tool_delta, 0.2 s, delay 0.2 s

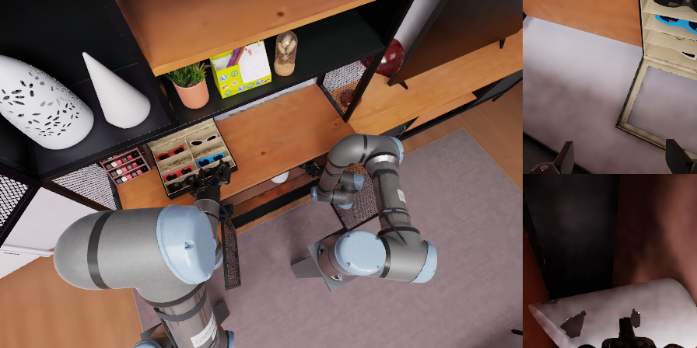R 215 1254 574, -87 28 41, 19 95 -24, 0. L -169 789 363, -4 34 94, -88 43 -19, 81. Camera 644, 0 92 39, 100 0 0

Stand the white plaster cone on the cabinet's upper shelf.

R500500500500500500501 L389516468491498523506
